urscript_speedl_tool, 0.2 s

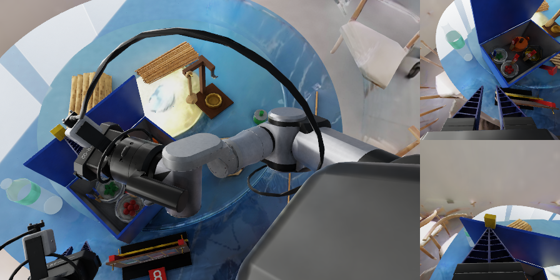R -299 495 258, -91 16 38, 38 0 92, 0. L -294 635 59, -23 74 63, 94 1 34, 32. Camera 825, 0 89 46, 100 0 0

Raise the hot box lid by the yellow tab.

speedl(in_tool([0.042, 0.057, 0.184, -0.07, -0.06, 0.03]), a=5) # right
rq_move(255) # right
speedl(in_tool([0.000, 0.000, 0.000, 0.00, 0.00, 0.00]), a=5) # left
rq_move(174) # left
